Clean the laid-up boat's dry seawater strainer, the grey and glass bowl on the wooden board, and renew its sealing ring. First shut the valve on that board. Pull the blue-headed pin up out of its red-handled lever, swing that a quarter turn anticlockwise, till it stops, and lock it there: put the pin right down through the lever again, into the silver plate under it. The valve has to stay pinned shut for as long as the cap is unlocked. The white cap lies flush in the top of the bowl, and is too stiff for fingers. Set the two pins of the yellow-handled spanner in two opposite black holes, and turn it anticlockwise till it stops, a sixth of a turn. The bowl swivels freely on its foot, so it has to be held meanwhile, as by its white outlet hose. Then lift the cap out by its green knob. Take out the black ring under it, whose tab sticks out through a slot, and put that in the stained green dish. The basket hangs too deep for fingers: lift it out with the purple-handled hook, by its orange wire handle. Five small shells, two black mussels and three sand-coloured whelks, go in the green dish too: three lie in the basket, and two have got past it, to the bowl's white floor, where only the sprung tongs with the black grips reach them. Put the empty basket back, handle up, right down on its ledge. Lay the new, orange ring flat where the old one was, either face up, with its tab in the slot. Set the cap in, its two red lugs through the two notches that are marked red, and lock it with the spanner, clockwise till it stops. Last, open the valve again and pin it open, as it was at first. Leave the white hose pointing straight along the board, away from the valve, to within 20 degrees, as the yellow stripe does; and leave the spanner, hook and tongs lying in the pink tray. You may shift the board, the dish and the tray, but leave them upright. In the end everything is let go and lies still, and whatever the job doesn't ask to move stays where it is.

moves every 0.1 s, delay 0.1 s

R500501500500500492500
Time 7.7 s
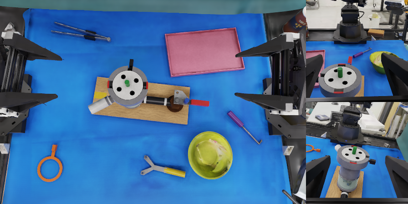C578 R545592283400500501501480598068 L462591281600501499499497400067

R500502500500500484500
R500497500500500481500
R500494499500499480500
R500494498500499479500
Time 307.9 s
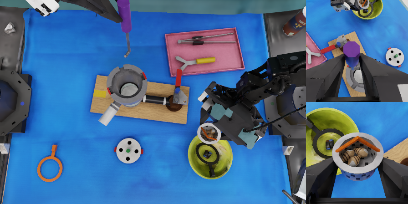C578 R542630259468586461425501566045 L493567296561569462450497414015

R533522484510501490490
R529520486509500492490
R520521491508500494490
R513522495507500496490
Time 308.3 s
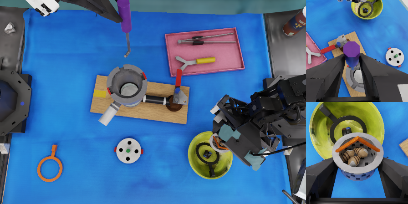C578 R551634254475592470427503569045 L493567296561569462450497414015

R509522496506500497490
R508522497506500497490
R508520498505500496490
R507518499504500497490
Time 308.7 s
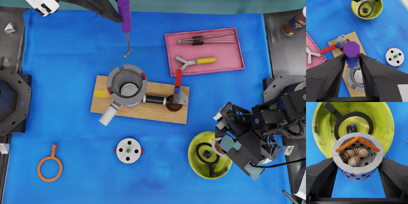C578 R553638251476594474428501570045 L493567296561569462450497414015

R507518500504500497490
R507518500504500497490
R507517499504500497490
R506515500504499497490
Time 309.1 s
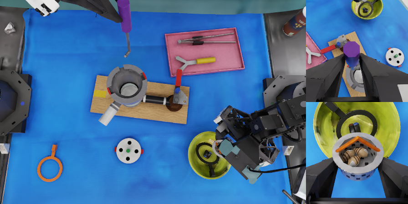C578 R554641250477594476429500571045 L493567296561569462450497414015

R505513501503499497490
R504511503503499498490
R503510503503499498490
R504509503503499498490
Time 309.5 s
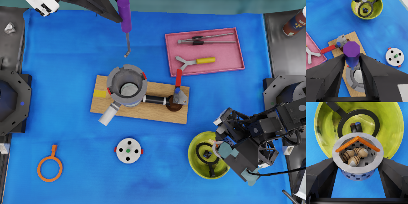C578 R555642250478595477429500571045 L493567296561569462450497414015

R504509503502499498490
R503507502
R501505501
R501502500
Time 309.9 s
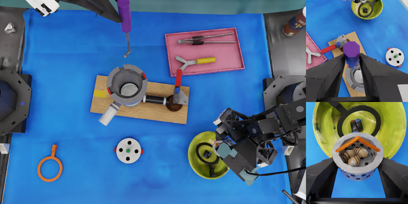C578 R556644250479595479429500570045 L493567296561569462450497414015

hold
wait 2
R500502501506500494490
R498504500512500489490
R496504498515500486490
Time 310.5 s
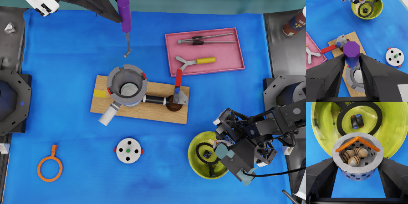C578 R556646251484597483429501570045 L493567296561569462450497414015

R494502498516499486490
R494504499516500486490
R494506499516500486490
R495508498516500486490
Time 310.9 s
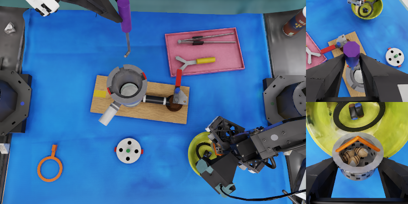C578 R556648251503600503428501570045 L493567296561569462450497414015

R495508497516500486490
R494505497515501486490
R494502496515501486490
R494498497514501487490
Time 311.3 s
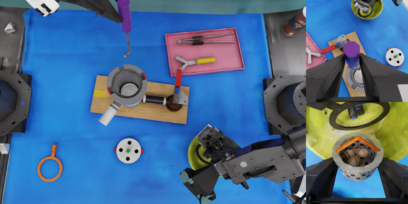C578 R555652251522595521429501570045 L493567296561569462450497414015

R495495497514500488490
R494493496514500489490
R494492496513500489490
R495491497513500489490
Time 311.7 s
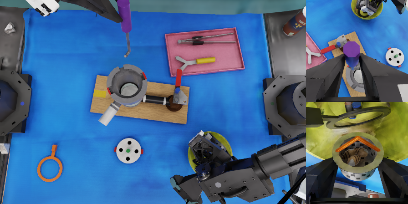C578 R554652250538585537429501570045 L493567296561569462450497414015

R495491497513501489490
R495491497514501489490
R495491497514500489490
R496491497514500489490
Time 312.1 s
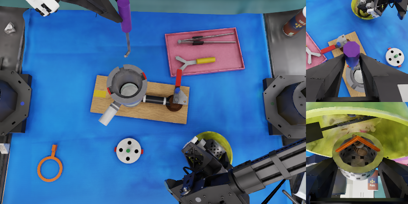C578 R553651249550571549429502570045 L493567296561569462450497414015

R495491496513500489490
R496491497509500494490
R497491498504500498490
R497492499
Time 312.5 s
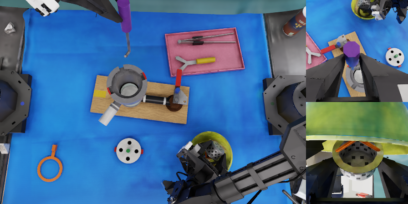C578 R552651248558557558429502570045 L493567296561569462450497414015

R497493499
R498493499
R498493499
R498494499
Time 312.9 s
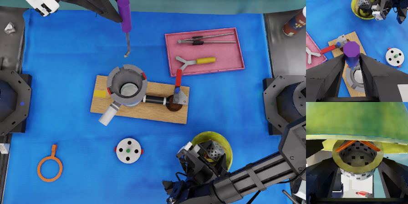C578 R552650248558557558429501570045 L493567296561569462450497414015

R499495499
R499495499
R499496499
R500497499
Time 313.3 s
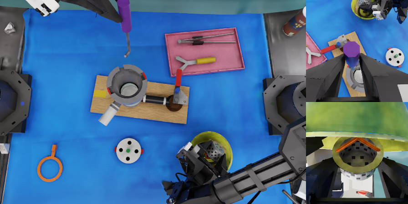C578 R552650248558557559429501570045 L493567296561569462450497414015

R499498500
hold
hold
hold
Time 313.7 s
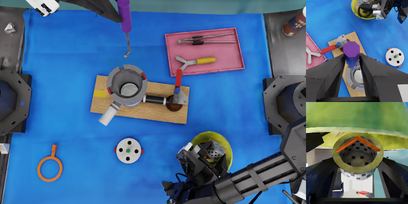C578 R552649248558557558429501570045 L493567296561569462450497414015

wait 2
R501494502494501506490
R501488503488501512490
R503485505485501515490
R504487506484501515490
R504488507484501514490
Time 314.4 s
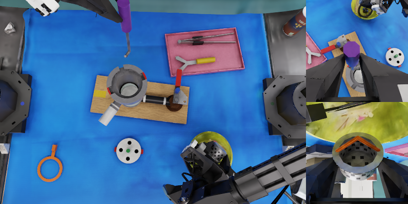C578 R552644248547573549428499570045 L493567296561569462450497414015

R504489507484501514490
R503489506484500515490
R503490506484500515490
R497482507489500510490
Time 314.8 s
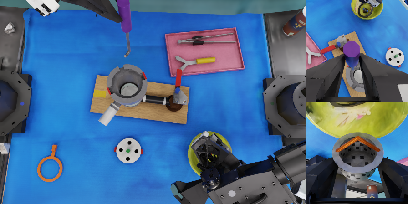C578 R553639249530589533429498570045 L493567296561569462450497414015

R490476510495501504490
R487472511498501501490
R479477517497500502490
R474483524495499503490
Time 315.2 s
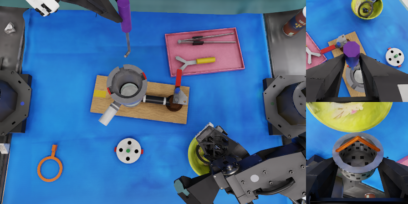C578 R550629251524594526429499570045 L493567296561569462450497414015

R478491522496500503490
R480494520492500507490
R480495517488497510490
R479497517485496512490
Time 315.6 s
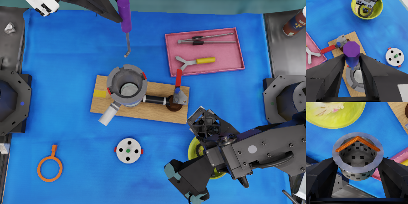C578 R543624258516597519427499568045 L493567296561569462450497414015

R480499520484497512490
R480500519483498512490
R480501518482498512490
R480501518482498512490
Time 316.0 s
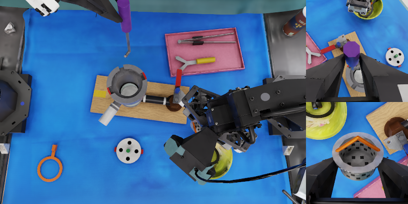C578 R536621264499600499423500564045 L493567296561569462450497414015

R479501517481498512490
R479501517481498512490
R477500517481499513490
R477501517480499512490
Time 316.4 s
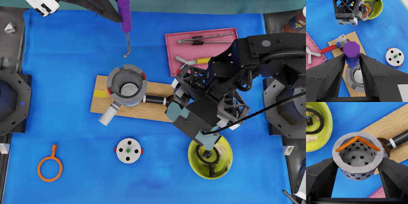C578 R529619270484596477420501560045 L493567296561569462450497414015

R476500517480499512490
R476501517479500512490
R476504516478499511490
R476504517478499510490
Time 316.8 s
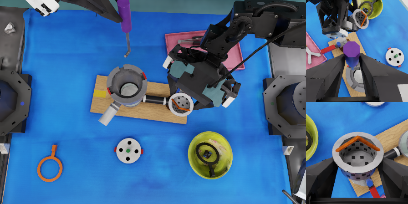C578 R521615275469584456417498555045 L493567296561569462450497414015

R476504518478499509490
R475502518477499509490
R474499519477499510490
R473497519477499511490
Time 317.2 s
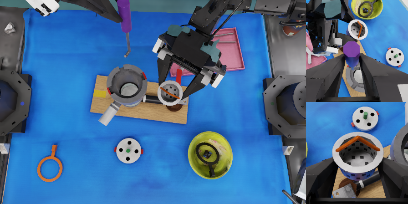C578 R514614280461566436414499552045 L493567296561569462450497414015

R474497520478499511490
R481501515484500507490
R483501513490501504490
R483502512493501502490
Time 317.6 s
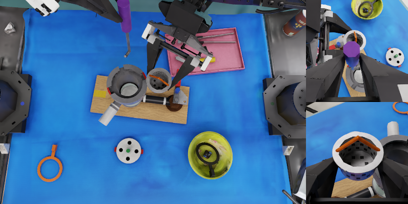C578 R508612285456547423413499549045 L493567296561569462450497414015

R483502512494501501490
R486504513494501501490
R487504511495502501490
R488504510495502500490
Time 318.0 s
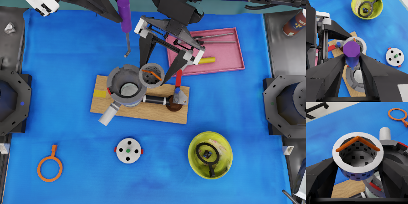C578 R504611287456543421413499549045 L493567296561569462450497414015

R489503510496501500490
R489504511495501500490
R490504510495502500490
R492506508496502500490
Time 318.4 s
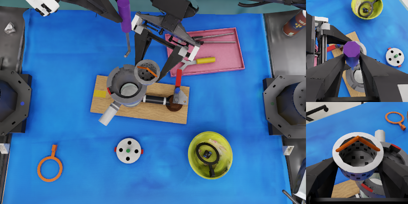C578 R502610289456540420412499548045 L493567296561569462450497414015

R494506507497502499490
R496506506497502499490
R496506506497502499490
R496506506497502499490
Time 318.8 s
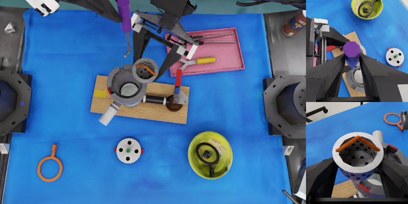C578 R501610289456540420412499548045 L493567296561569462450497414015

R496506506497502499490
R497504505498502499490
R498502503
R499501501
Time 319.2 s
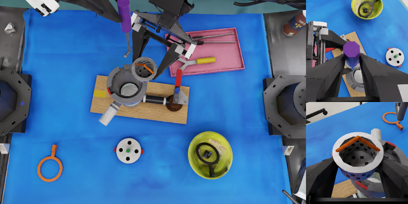C578 R500611290455539420413500549045 L493567296561569462450497414015

hold
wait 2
R486503496
R471504492
R464506488
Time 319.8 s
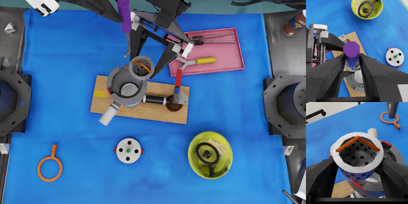C578 R497612291453538420414501551045 L493567296561569462450497414015

R477503485
R490500488
R497499494
R499499496
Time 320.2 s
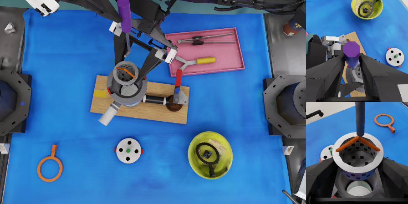C578 R490613289454539420414501550045 L493567296561569462450497414015

R499499497
R500498497
R500498497
R500499497
R500500497 L497513499499500502490
R500500497 L494526498498499504490
L496532498498500502490
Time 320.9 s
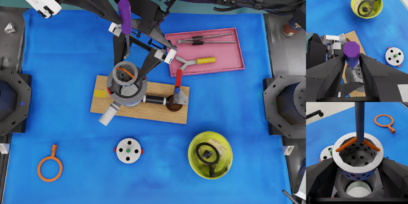C578 R490613288454539420413501550045 L493570296560570462450496413015

L498527499500500498490
L499517499
L500506500501500497490
L501498500501500497490
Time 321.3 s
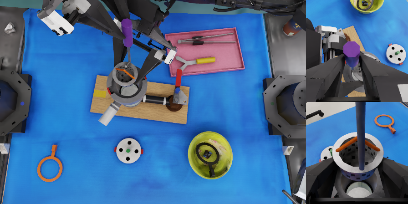C578 R490613288454539420413501550045 L493579296560570462450495413015

L500497500
L499498499
L498498499
L498497499
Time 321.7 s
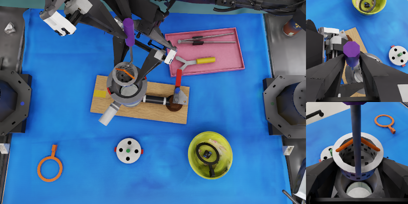C578 R490613288454539420413501550045 L494579296562569462451496413015

L497498499
L497498499
L496498495
L494499490
L495500490
L495500490
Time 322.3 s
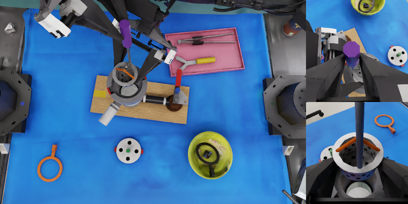C578 R490613288454539420413501550045 L492578295562569462450497413015

L496501491
L496501491
L496501493
L497501495
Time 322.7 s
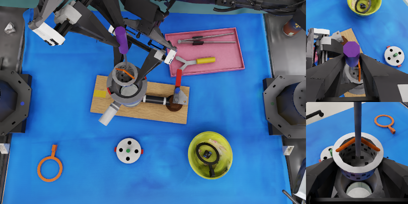C578 R490613288454539420413501550045 L491578292562569462450497413015

L499501498
hold
L500502499
L500502499
L500502499
L500499499
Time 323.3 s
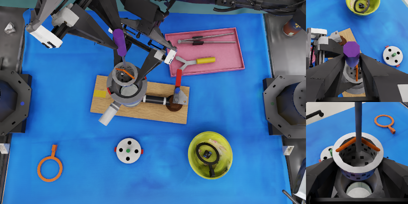C578 R490613288454539420413501550045 L491578291562569462450497413015

L500495500
L500495499
L501495500
L501495500
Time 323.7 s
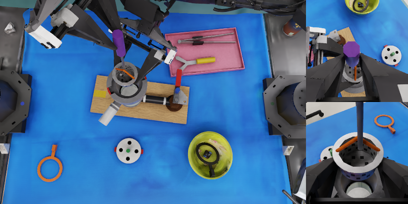C578 R490613288454539420413501550045 L490578291561569462451496413015

L502496501
L502496500
L501496500
L501497501
L501498501
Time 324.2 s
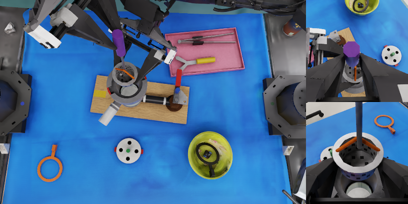C578 R490613288454538420413501550045 L490578291562569462450497413015

L501498501
hold
hold
hold
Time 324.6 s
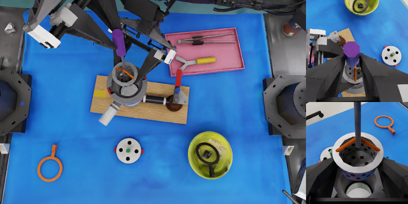C578 R490613288454538420414501550045 L490577291562569462450497413015

R500500500500499500523
R500500500500499500523
R500500500500499500519
L500502501
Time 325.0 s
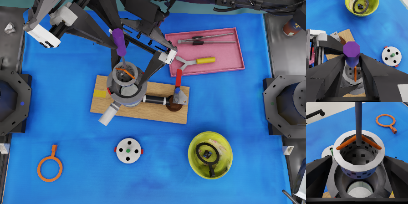C578 R490613288455539420413501549064 L491577291562569462450497413015

R498499501 L500502501
hold
hold
L500502501
hold
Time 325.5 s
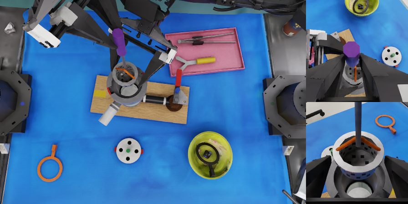C578 R490613288455539420413500549066 L491577291562569462450497413015

R504497510500501501500
R508493519
R510491525501501502500
R508491521
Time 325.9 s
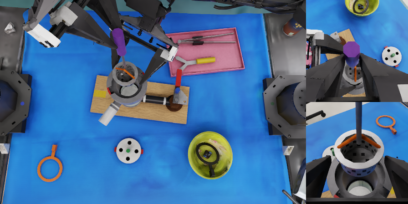C578 R491612290455538419413501549066 L491577291562569462450497413015

R508492517
R508491512
R508490511501500501500
R508490512
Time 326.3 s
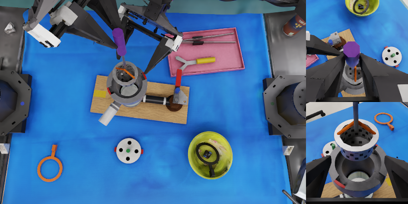C578 R493611295455537419413501549066 L491577291562569462450497413015

R507489511
R507489510501501500500
R507488510
R507488509
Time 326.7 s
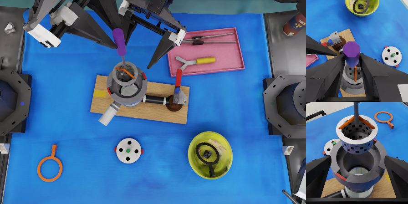C578 R495610298455537419413502549066 L491577291562569462450497413015

R506489508
R504491505
R503491504
R502492502
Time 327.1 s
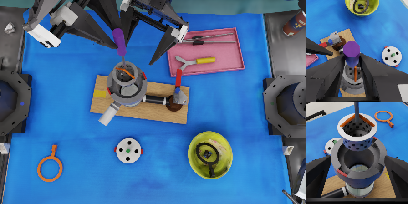C578 R496610300455537419413502549066 L491577291562569462450497413015

R502492503
R502492502
R502494502
R501496502
R501499502
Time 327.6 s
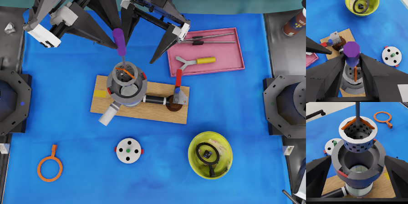C578 R497608300454538419413501550066 L491577291562569462450497413015

hold
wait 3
L498511498499501501490
L496524497499501503490
L497519497
